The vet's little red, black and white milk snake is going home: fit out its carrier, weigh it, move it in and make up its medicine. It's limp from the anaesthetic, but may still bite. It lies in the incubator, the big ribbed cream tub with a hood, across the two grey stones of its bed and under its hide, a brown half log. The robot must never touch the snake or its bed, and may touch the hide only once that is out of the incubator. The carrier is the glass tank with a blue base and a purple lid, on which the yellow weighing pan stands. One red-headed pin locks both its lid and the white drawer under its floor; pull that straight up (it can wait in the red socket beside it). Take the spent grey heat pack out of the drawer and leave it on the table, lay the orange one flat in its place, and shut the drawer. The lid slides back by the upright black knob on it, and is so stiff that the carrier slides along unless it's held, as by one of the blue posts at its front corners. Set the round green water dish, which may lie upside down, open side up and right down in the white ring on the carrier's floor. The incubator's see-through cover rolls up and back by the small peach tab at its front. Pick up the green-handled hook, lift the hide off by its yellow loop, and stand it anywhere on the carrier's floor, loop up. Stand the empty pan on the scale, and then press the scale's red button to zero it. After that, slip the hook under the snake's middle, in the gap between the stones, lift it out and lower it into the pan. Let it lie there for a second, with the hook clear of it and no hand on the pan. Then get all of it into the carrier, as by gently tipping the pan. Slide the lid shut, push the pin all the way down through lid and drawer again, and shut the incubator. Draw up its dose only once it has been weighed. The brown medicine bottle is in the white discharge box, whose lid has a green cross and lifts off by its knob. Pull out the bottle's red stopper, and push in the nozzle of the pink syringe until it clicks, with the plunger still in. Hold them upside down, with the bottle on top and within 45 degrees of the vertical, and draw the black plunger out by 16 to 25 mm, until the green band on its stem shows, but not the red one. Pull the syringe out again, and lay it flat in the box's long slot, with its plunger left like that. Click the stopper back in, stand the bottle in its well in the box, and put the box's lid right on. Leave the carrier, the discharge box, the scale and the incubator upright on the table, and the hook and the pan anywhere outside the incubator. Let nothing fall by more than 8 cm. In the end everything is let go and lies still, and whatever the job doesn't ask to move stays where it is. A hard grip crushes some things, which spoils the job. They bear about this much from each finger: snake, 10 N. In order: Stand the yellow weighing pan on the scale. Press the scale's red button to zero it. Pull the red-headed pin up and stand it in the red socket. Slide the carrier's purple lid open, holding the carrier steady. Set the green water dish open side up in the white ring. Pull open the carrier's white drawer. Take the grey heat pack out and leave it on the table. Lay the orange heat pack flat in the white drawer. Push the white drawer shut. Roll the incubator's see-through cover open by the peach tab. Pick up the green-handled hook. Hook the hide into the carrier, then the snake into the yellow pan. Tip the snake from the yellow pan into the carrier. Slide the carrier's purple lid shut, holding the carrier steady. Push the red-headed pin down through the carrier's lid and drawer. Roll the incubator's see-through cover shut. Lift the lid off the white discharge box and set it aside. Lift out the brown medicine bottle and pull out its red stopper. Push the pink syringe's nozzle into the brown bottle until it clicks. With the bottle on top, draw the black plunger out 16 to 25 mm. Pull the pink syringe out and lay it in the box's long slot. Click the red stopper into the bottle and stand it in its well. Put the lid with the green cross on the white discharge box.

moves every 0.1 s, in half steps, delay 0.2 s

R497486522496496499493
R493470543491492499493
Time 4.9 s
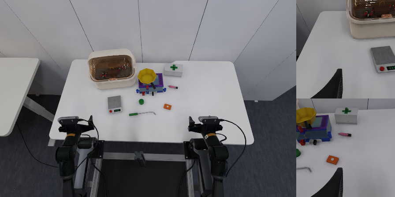C562 R561701329493552585600506505100 L403699329490551586600504509099

R482454582487488498487
R473444609485486497490
R457452630486484496486
R442462637489480495490
R429482635489482495486
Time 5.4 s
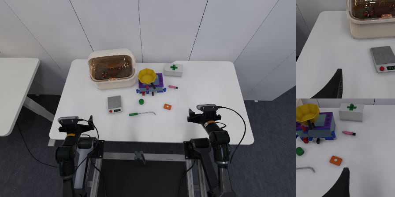C562 R558696342488561578599506511083 L403699329490551586600504509099

R426494633491484492491
R416514627491482492488
R410526620493482493492
R401540609493480493488
R398550603493482493492
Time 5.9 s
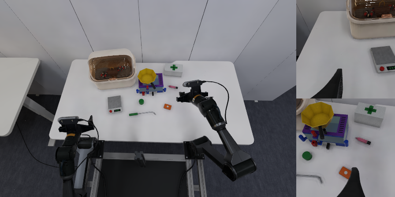C562 R542697369480572567597504525061 L403699329490551586600504509099

R394564590493480493490
R392568582494480494493
R393574571494480494490
R392580561493482496493
R407572546495484497493
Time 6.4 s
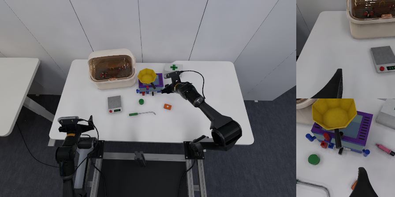C562 R523711385476578557593502536046 L403699329490551586600504509099

R419566535498486496500
R443542524499490497500
R461526519501492498500
R474512514
R479508513
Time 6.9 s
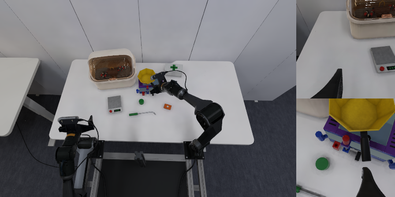C562 R507727392474583550589501545038 L403699329490551586600504509099

R484502509
R489498509
R490494508
R491494506
R493494507
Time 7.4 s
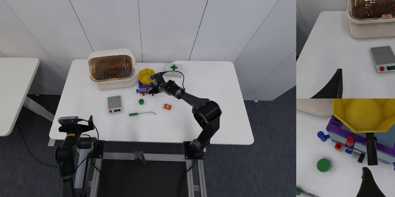C562 R506728392474583550589501546038 L403699329490551586600504509099

R493496507
R494496506
R495498504
hold
hold
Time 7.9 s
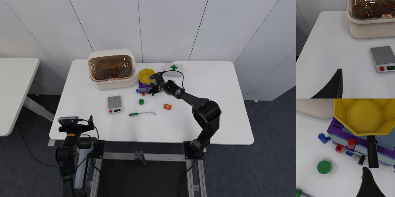C562 R505728393473582551589500546038 L403699329490551586600504509099

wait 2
R494520513
R487540527500498500500
R486546532
R489542531
R495530526
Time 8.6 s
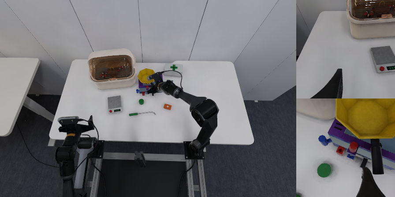C562 R502733396473582550588501548038 L403699329490551586600504509099

R499524523
R503514517
R505506511
R507500507
R508498506
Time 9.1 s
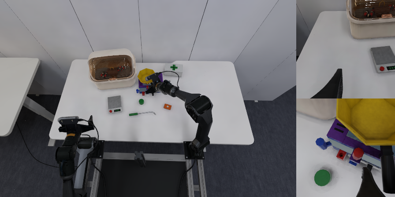C562 R500737399472582550587500548038 L403699329490551586600504509099

R508498506
R508498506
R507500504500502500462
R503500502500500500462
R502500501500500500476
R500500500500500500486
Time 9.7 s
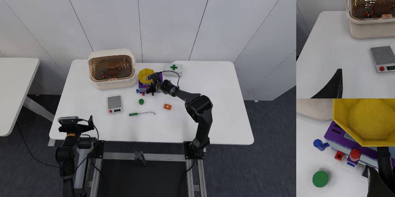C562 R501737400473582550588500548015 L403699329490551586600504509099

R500500500500500500486
R500500500500500500486
R501472496
R501444491502500501490
R502420475507496504490
R501402462511492509490
R486408445512486511490
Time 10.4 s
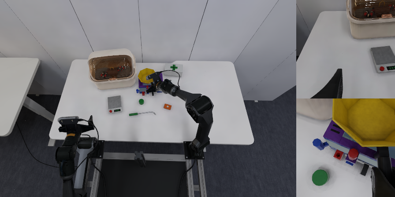C562 R502733399473582550588500547015 L403699329490551586600504509099

R474426430512480508490
R452458420507474504490
R439480419505470503490
R417516416498464499490
R401538415495462497490
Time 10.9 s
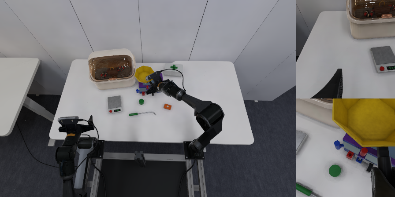C562 R497720388463577552581500558015 L403699329490551586600504509099

R387562425494460494490
R381582433491462492490
R377588450493466493490
R373584463494470494490
R374576481498474499490
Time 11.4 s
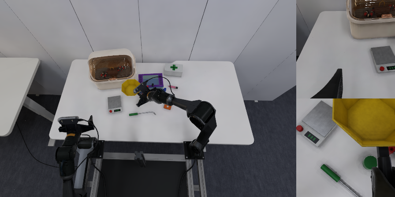C562 R476734374456582536564500577015 L403699329490551586600504509099

R374568491502478501490
R392550500504484505490
R407534503504488508490
R436514503503490507490
R454502501503494507490
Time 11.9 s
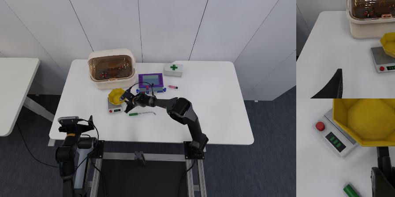C562 R455750373454584529553500585015 L403699329490551586600504509099

R473496497502496504490
R483492493
R486492493
R488490492
R488490492
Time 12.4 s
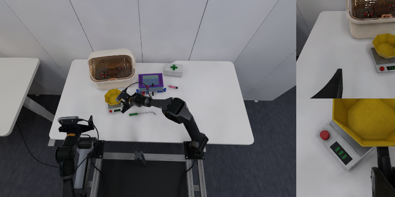C562 R450752374452583529552500586015 L403699329490551586600504509099

R489492491
R492492494
R495494497
R497494501
R499496502
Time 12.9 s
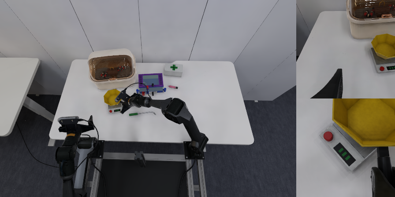C562 R449751373451582529551500586015 L403699329490551586600504509099

R499496502
R499496502
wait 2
R500514500
R501532498501500503490
R501540498
R506550494
R511542495
R509528497
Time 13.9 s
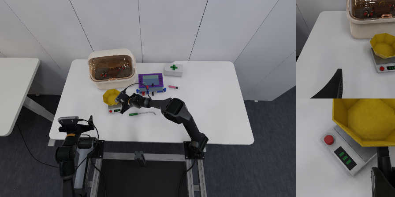C562 R448753373449580530551500586015 L403699329490551586600504509099

R508518498
R508516498
R508516498
R508516498
R508516498
R507512500
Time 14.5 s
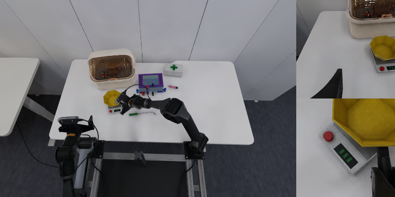C562 R448755372449581530551500586015 L403699329490551586600504509099

R504506501
hold
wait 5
R500500500500500500522 L507506526490506501488
R500500500500500500522 L513512552479510498488
R516476494500500500517 L525530589465516498474
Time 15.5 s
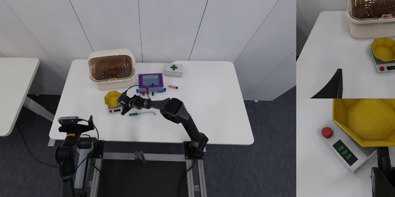C562 R449757372450581529551501586018 L404699329490552585600504509094

R534454489500502500500 L536544613459520497480
R556432499496514499500 L544564618458520498472
R569424512491526499500 L549580614458522498481
R587430536486544496500 L553598600461522498473
R599440554483556493500 L554610589461520498482
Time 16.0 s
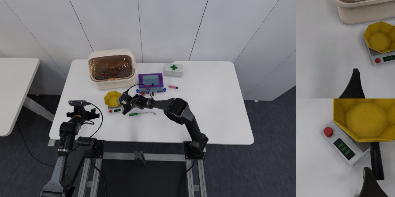C562 R453750371450581530554502584035 L409709346499574567600505496055

R608450565482566491500 L554622570461518501475
R609454570485570490500 L553632554461516501483
R605456570489572491500 L547622538466514501483
R602458568494572491500 L540612527473510501491
R594464560498572492500 L531580518483508501494
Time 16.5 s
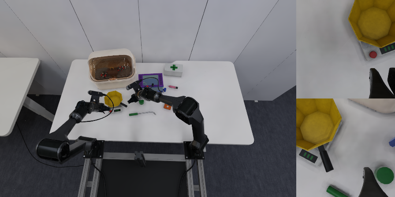C562 R472739383467586539583506556035 L418735359505592538598502482014

R588468556500572493500 L523558513488506499500
R566474542502558494500 L515534510493504500495
R551482532503544495500 L513522509
R532496517502526494500 L511510509
R518504505500512493500 L509504511
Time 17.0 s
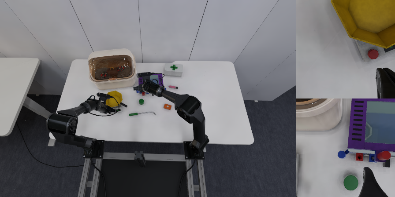C562 R489731396492586550599504510035 L422751360505597524597501478000

R512506501497506493500 L506500509
R508506498499502494500 L506500509
R506504499 L504500508
R507504497 L504498508
R505506496 L504498508
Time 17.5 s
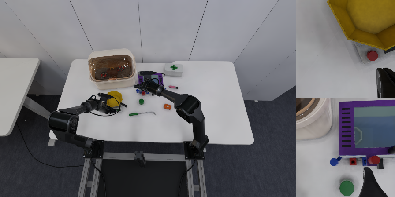C562 R491731397495586551600502505035 L423752361505597524597501477000

R504504498 L504498505
hold
hold
hold
hold
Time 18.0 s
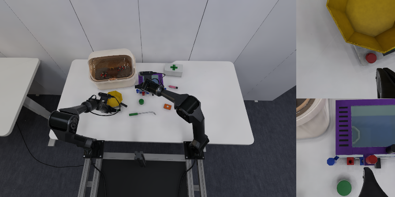C562 R492731397497586550600500505035 L424751361506597525597500477000

L499524504
L501546510
L501556513
L499556509
L496546499
L496538492
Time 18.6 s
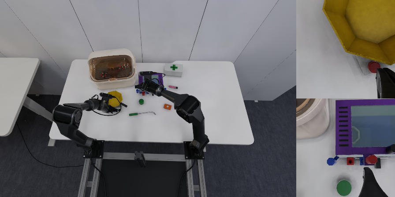C562 R492731397497586550600500505035 L424759365506596526597500477000

L494530487
L492528483
L491520484
L491514484
L492514483493498500500
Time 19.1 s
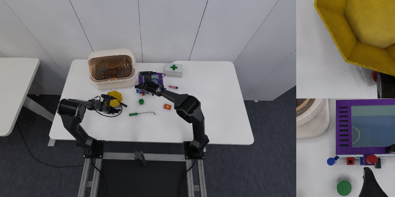C562 R491731396497586550600500505035 L425763365506596527597500477000

L493512481493498500500
L493512481492498502500
L493512481493498503500
L492512483493498503500
L492512483493500503500
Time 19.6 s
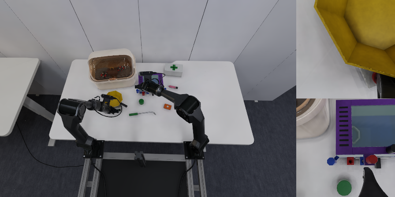C562 R491731396497586550600500505035 L425763366507596528597500477000

L493512481493502503500
L495512482493500500500
L495512482493500500500
L493512481493500500500
L495512482492500502500
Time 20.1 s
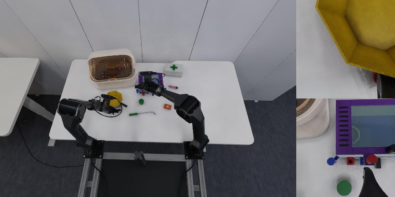C562 R491731396497586550600500505035 L425763366506596528597500477000

L495512482493500503500
L495512482493500503500
L495512482493500503500
L493512481492500502500
L493512481492500502500
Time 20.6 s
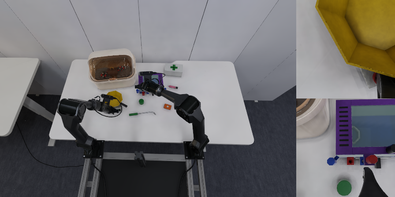C562 R491731396497586550600500505035 L425763366506596528597500477000

L495512482492500502500
L495512482492500502500
R497520512 L496498485494500501500
R494542523 L496484488494500501500
R493550529 L496474485494500501500
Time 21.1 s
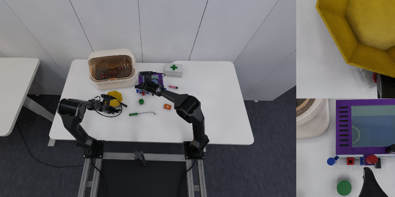C562 R492732397497587550600500505035 L425763366506596528597500477000

R492546533 L495464482
R496530531 L495454482
R497520529 L496444485
R497508522 L497450491
R498500518 L496462495
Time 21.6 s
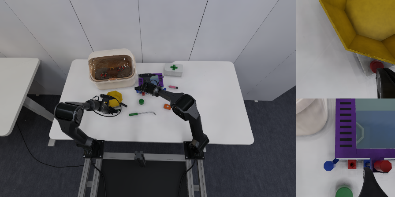C562 R491741399498587549600498506035 L424759363506597525597500477000

R497496515 L499474502
R497494512 L501482506
R497494512 L500484507
R499494512 L500486507
R499496509501500503465 L500486507
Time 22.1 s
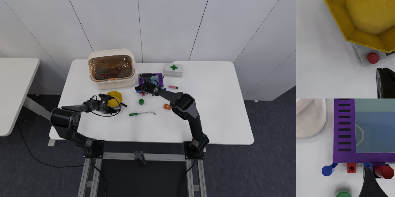C562 R491743401498587549600499506035 L424755361506597524597500477000

R499498504501500503465 L500486507
R501498503500500500479 L501488506
R500500500499500502487 L501492503
R500500500500500500487
R498500499500500500487
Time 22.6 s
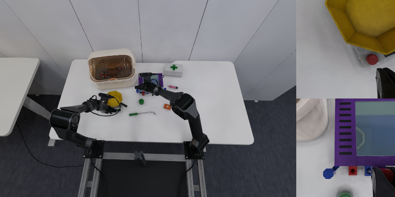C562 R490742402497587550600500506014 L424753362506597525597500477000

R498476499
R499452497
R501430498
R501414498
R504406498
